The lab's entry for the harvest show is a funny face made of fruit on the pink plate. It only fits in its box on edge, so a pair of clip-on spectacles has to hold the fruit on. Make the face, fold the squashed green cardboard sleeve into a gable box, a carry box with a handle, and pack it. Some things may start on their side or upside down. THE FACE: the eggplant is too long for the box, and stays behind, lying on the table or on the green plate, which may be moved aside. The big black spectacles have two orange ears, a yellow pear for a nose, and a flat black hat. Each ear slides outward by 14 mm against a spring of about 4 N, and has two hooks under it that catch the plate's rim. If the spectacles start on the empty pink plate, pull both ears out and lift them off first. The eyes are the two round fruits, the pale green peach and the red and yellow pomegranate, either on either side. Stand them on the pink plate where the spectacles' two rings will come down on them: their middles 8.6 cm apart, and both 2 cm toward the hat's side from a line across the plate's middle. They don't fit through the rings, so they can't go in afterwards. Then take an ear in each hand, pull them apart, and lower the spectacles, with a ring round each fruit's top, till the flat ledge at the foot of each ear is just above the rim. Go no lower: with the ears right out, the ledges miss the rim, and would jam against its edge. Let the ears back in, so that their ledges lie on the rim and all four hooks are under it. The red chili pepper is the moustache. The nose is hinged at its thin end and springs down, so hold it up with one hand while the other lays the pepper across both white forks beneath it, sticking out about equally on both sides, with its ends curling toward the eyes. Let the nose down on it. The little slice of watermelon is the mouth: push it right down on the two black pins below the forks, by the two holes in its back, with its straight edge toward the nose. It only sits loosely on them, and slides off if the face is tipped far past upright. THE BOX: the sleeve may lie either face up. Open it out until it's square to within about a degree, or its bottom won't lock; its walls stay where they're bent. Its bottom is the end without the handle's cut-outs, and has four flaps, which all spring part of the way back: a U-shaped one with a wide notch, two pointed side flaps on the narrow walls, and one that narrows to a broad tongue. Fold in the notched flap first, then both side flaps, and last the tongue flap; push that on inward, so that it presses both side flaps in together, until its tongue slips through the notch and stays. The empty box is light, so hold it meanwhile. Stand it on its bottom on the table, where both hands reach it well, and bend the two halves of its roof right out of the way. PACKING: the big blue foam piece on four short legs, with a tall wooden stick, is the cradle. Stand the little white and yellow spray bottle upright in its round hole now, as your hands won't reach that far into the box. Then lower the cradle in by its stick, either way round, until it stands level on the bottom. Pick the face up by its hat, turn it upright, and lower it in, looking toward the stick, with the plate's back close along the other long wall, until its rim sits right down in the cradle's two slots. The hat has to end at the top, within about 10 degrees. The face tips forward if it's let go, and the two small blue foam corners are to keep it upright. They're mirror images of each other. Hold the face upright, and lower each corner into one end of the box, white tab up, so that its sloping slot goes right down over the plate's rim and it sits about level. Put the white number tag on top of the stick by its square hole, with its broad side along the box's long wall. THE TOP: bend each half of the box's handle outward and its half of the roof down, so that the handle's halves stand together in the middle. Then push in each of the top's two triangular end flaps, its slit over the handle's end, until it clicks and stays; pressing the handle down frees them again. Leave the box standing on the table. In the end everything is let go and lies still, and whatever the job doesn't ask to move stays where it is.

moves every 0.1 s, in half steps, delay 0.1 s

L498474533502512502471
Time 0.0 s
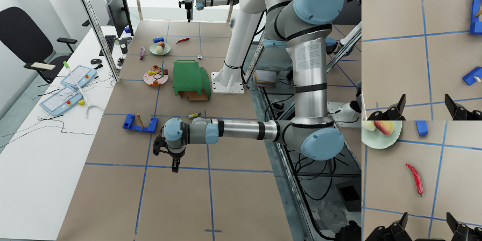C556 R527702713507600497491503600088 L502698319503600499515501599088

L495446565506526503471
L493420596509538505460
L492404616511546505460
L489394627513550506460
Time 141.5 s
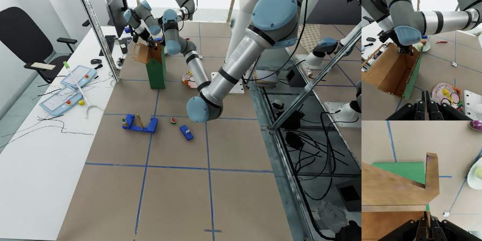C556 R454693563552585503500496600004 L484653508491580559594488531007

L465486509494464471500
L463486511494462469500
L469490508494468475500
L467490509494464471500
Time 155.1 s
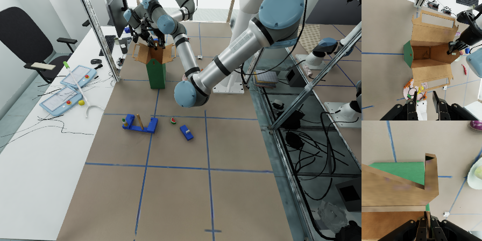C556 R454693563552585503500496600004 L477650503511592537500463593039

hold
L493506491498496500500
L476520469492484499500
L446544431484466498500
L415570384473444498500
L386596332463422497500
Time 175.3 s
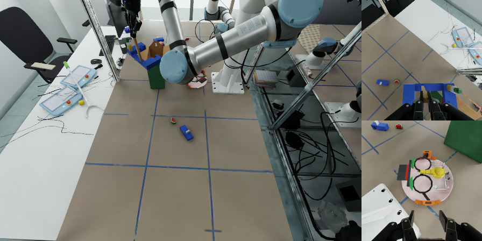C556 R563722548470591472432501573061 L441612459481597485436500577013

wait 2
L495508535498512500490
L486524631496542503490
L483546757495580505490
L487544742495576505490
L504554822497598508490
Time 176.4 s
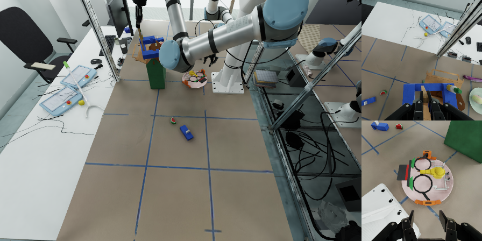C556 R563722548470591472432501573061 L440620505472596494480501598013

L526516632501538504490
L518512586501524504490
L513506549500514502490
L507504525500508502490
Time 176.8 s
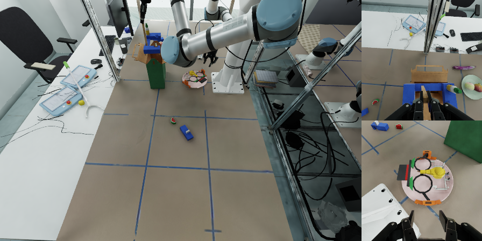C556 R563722548470591472432501573061 L442622523470595499498501600013

L504502514
L503502508
L503502504
L503502504
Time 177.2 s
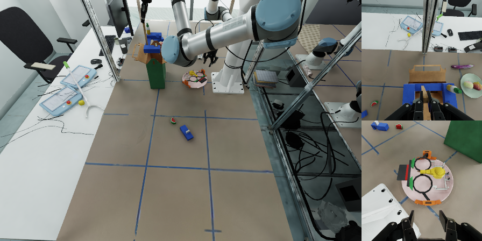C556 R563722548470591472432501573061 L443623526469595500501501600013

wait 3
L503512504
L503524504
L503536504
L500546502500498498490
L500550502
L500552502
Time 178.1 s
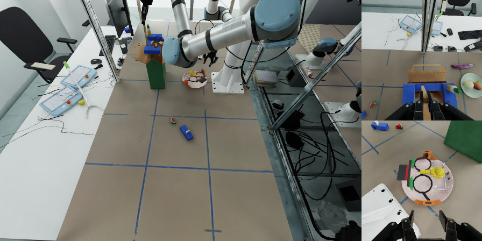C556 R563722548470591472432501573061 L443626526469595500501500600013

L500548502
L500548500
L500548500
L500550498
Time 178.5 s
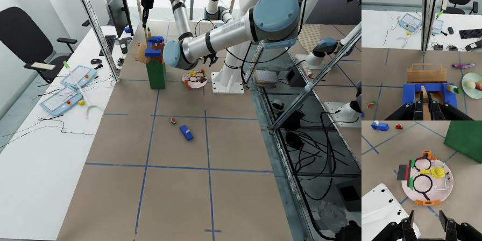C556 R563722548470591472432501573061 L443631527469595500500500600013

L500552498
L500542498
L500542498
L500542498
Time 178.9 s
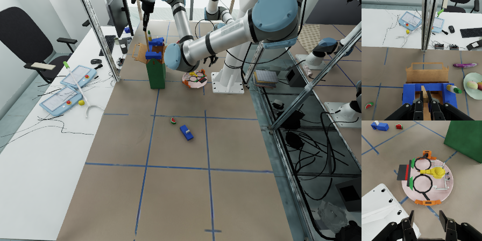C556 R563722548470591472432501573061 L443637527469595500500501600013

L500546498
L500550498
L500552498
L500552498
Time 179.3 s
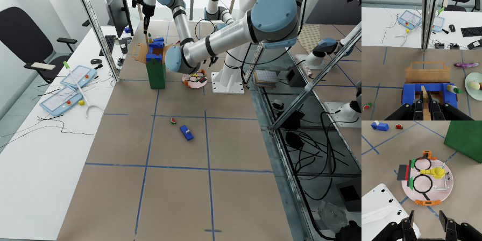C556 R563722548470591472432501573061 L443642527469595500500500600013

L499554496
L499548496
L499550496
L499550496
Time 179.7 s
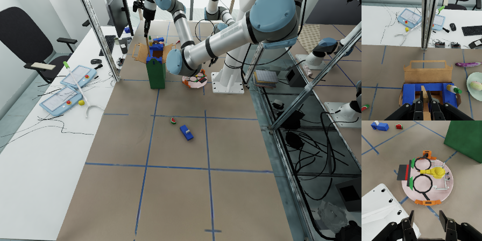C556 R563722548470591472432501573061 L443647527469595500500500600013

L500552498
L500552498
L500554498
L500554498
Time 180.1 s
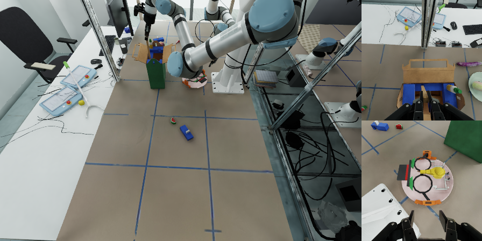C556 R563722548470591472432501573061 L443653527469595500500500600013

L499554496
L499548496
L499548496
L499550496
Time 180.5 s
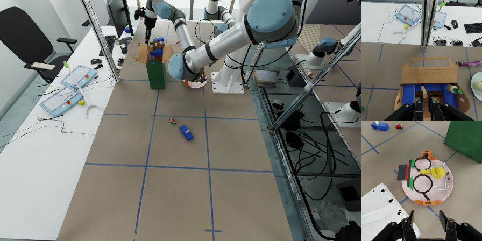C556 R563722548470591472432501573061 L443659527469595500500500600013

L500552498
L500554498
L500554498
L499554496
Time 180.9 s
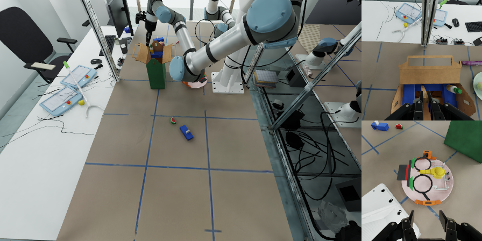C556 R563722548470591472432501573061 L443664527469595500500500600013

L499554496
L499548496
L499550496
L500550498
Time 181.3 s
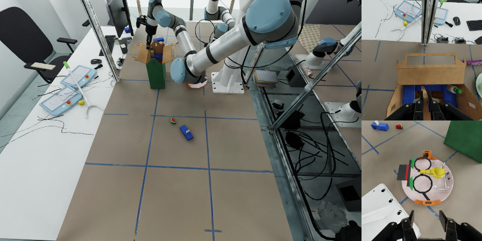C556 R563722548470591472432501573061 L443670527469595500500500600013

L500552498
L500552498
L499554496
L499554496
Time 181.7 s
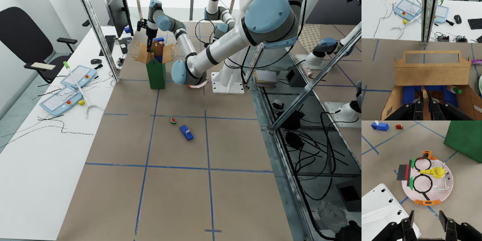C556 R563722548470591472432501573061 L443675527469595500500500600013

L499554496
L499550496
L499550496
L499550496
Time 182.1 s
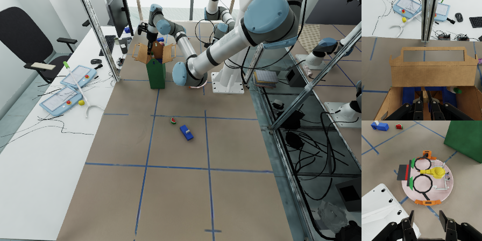C556 R563722548470591472432501573061 L443681527469595500500500600013

L499552496
L499552496
L500554498
L500554498
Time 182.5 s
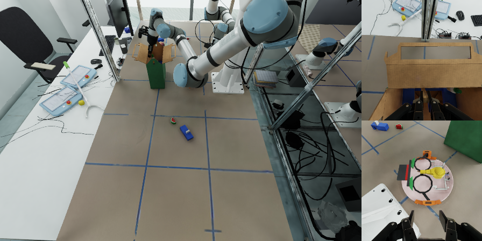C556 R563722548470591472432501573061 L443687527469595500500500600013

L500554498
L499548496
L499548496
L499550496
